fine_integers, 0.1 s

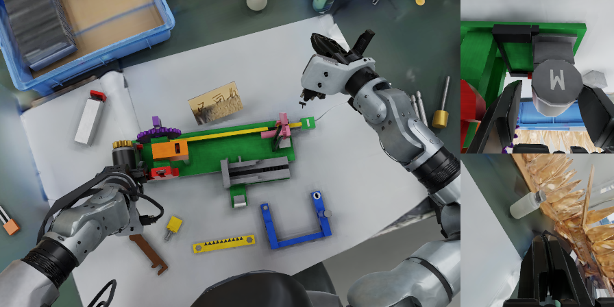R 407 -225 169, 90 23 -36, 43 -49 76, 0. L 315 151 64, 50 -8 -86, 16 99 0, 51. Camera 155 4 824, 17 -5 -98, -30 -95 0
40697,-22457,16932,19028,13118,14891,0,31546,15064,6419,2108,26074,-542,5055

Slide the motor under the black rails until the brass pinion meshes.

40707,-22450,16943,19029,13118,14881,0,31196,15295,7227,2044,26052,-404,5115
